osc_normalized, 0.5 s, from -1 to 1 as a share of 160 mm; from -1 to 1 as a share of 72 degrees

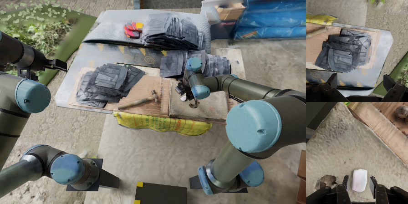R 460 -178 63, 4 -3 -100, 81 59 1, 43. L 368 450 411, 47 0 -88, 0 100 0, 88. Camera -90 36 935, 50 -1 -86, 1 -100 2

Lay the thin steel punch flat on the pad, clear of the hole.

[0.154, -0.377, 0.055, 0.007, 0.028, 0.530, 0.60, 0.000, 0.000, 0.000, 0.000, 0.000, 0.000, -1.00]
